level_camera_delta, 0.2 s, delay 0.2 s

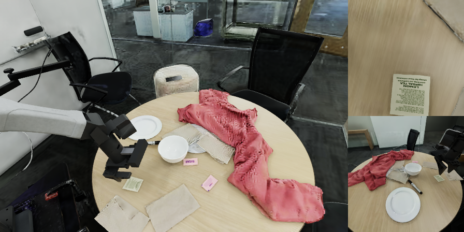R -238 610 446, 26 96 2, -24 9 -97, 74. Camera 689, -5 63 77, 100 8 0

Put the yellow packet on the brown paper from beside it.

R530552496490505490499
